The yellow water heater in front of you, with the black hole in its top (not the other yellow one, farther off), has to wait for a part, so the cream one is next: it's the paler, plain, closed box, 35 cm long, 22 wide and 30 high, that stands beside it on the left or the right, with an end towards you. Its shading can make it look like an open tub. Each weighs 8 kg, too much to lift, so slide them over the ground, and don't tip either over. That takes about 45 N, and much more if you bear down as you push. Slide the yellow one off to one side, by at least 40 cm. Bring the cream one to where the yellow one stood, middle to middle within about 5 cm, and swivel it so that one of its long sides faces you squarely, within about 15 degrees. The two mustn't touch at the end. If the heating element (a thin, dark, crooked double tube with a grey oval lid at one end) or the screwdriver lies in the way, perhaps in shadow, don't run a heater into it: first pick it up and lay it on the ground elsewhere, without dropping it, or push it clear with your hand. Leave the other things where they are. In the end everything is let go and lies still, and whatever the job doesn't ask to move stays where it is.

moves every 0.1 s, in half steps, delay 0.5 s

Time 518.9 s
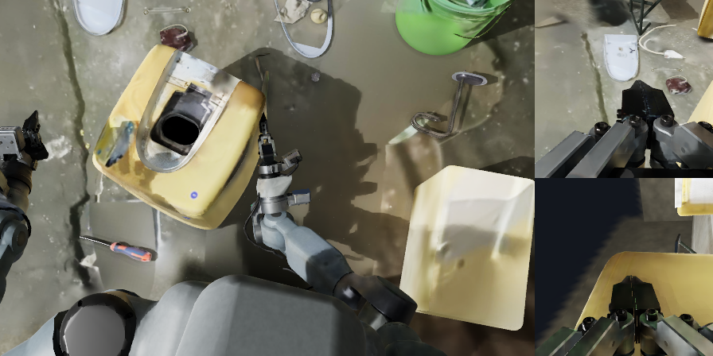C578 R497786354486464592494593536000e558761233 L380752341498542591600500502000e371680192

R464478504511482501500
R458474499511480503500
R454470499513478502500
R451468497511482501500
R447466496509486502500
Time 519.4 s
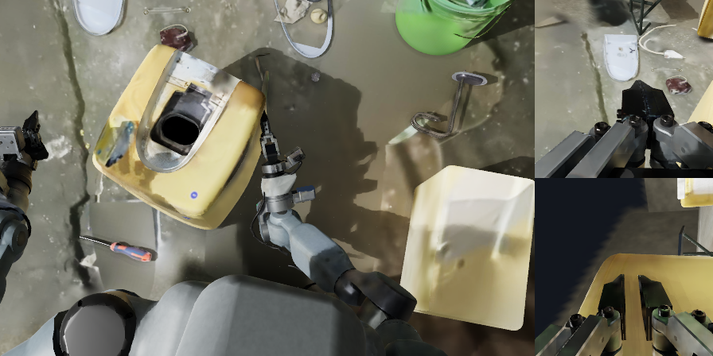C578 R497787355480460590490592538013e558760235 L380752341498542591600500502000e371680192

R445466495507488504500
R445464495507488504500
R443462496507488504500
R441462496507488504500
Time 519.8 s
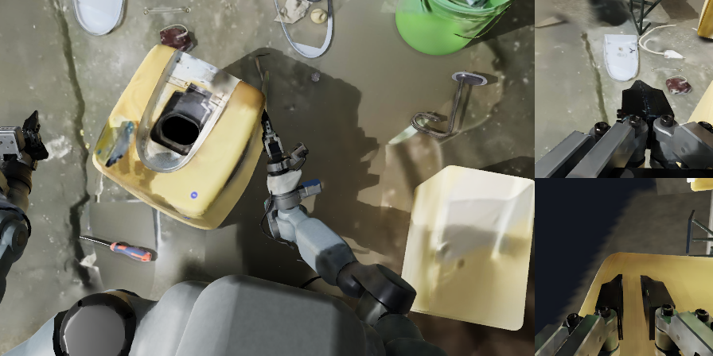C578 R497787355473456586487590542014e558759239 L380752341498542591600500502000e371680192

R439462499505488505500
R438462501505486503500
R436462502505484503500
R437462499505484503500
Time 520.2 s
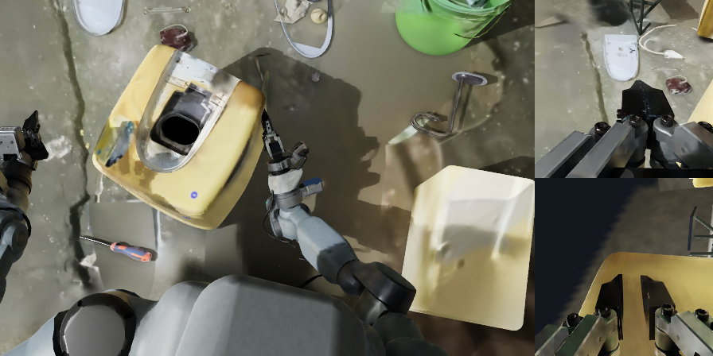C578 R497787355472456585486590542015e557759240 L380752341498542591600500502000e371680192

R437462497505484503500
R437462499505484503500
R436462502505482503500
R436462502505482503500
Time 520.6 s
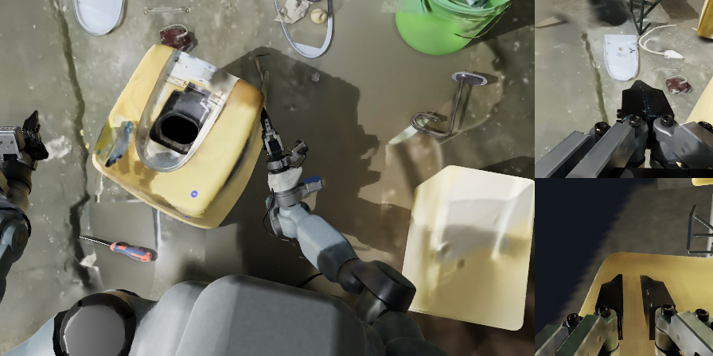C578 R496787357471456585486590541015e558758240 L380752341498542591600500502000e371680192

R500500500500500500500
R500500500500500500500
R499498488
R500496492
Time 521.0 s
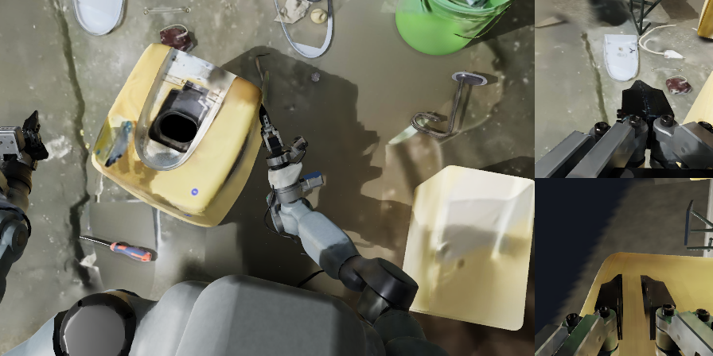C578 R495787359469458585485591540015e558758242 L380752341498542591600500502000e371680192

R499498496e503500497
hold
hold
R501504510498502499500
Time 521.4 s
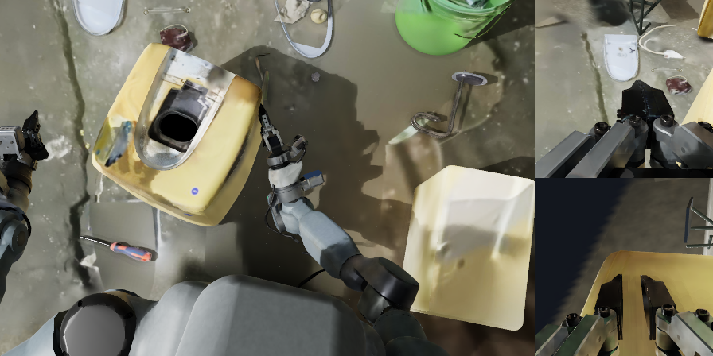C578 R495787358467458584485591539015e559758242 L380752341498542591600500502000e371680192

R504508520496504499500
R483492513500498500500
R462476505505494503500
R456472498505492503500
R451468497505490505500
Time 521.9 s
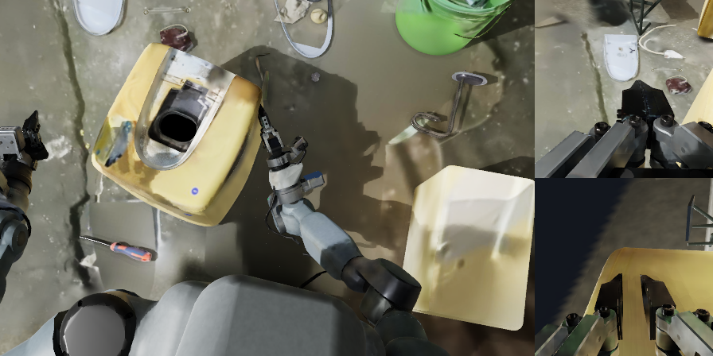C578 R495787358467458584484591539015e560758241 L380752341498542591600500502000e371680192

R449466496505490505500
R445464495505490505500
R442462494505490505500
R442462494505490505500
